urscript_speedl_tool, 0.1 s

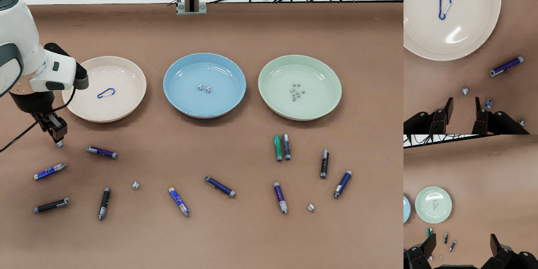R 430 470 644, 0 100 9, 99 1 -13, 88. L -315 794 534, 0 100 0, 72 0 -70, 40. Camera 854, 1 83 55, 100 -1 0

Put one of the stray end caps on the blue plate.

speedl(in_tool([0.000, 0.000, 0.000, 0.00, 0.00, 0.00]), a=5) # right
rq_move(2) # right
speedl(in_tool([0.006, 0.001, 0.031, 0.00, 0.00, 0.00]), a=5) # left
rq_move(139) # left
